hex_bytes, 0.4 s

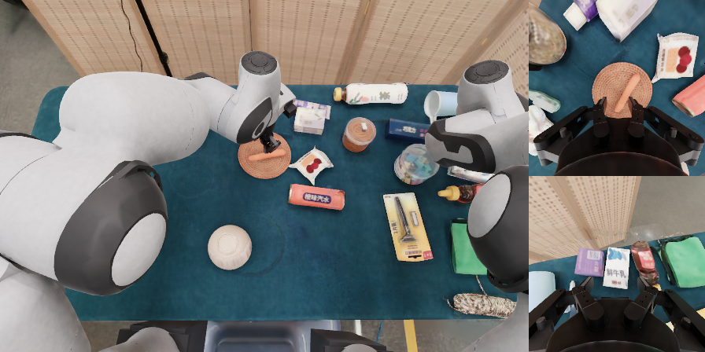R 571 766 367, 45 89 -10, -21 0 -98, 85. L -7 796 414, 1 100 0, 63 0 -78, 44. Camera 861, 0 93 36, 100 0 0

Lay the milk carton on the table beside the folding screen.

6D47D99807B45D08D300281B8998017FE7F8B1D7C0
